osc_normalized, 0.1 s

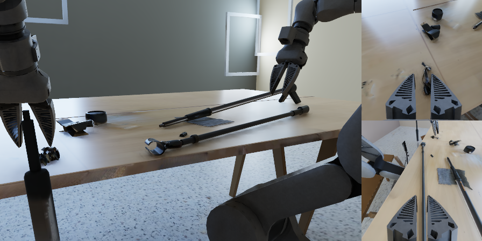R 395 -281 109, 2 58 -82, 100 -3 0, 34. L 591 469 42, 37 -29 -88, -63 -78 -1, 53. Camera -95 773 206, 65 -74 -18, -75 -66 0

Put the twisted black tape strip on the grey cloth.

[0.000, 0.000, 0.000, 0.000, 0.000, 0.000, 0.40, 0.000, 0.001, -0.022, 0.000, 0.000, 0.000, 0.09]
